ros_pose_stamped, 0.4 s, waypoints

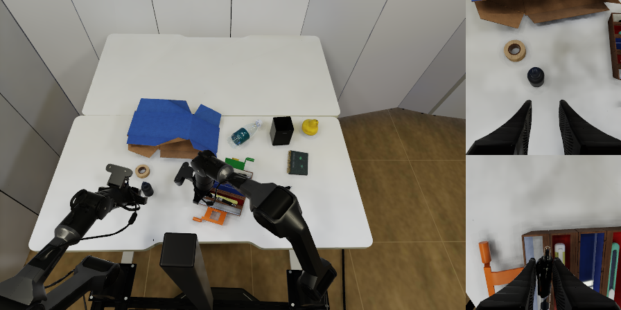R 289 46 75, 4 8 -100, 95 -31 1, 14. L 236 258 167, 56 -11 -82, -20 -98 -1, 26. Camera -144 -48 997, 54 0 -84, 4 -100 3
right_pose: {position: {x: 0.2892, y: 0.0458, z: 0.0751}, orientation: {x: -0.809, y: -0.586, z: -0.038, w: 0.019}}
right_gripper: {position: 0.0144}
left_pose: {position: {x: 0.2363, y: 0.2584, z: 0.1672}, orientation: {x: 0.950, y: -0.097, z: 0.297, w: 0.027}}
left_gripper: {position: 0.0263}

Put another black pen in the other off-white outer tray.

right_pose: {position: {x: 0.2769, y: 0.0423, z: 0.0590}, orientation: {x: -0.800, y: -0.600, z: -0.008, w: 0.008}}
right_gripper: {position: 0.0000}
left_gripper: {position: 0.0269}
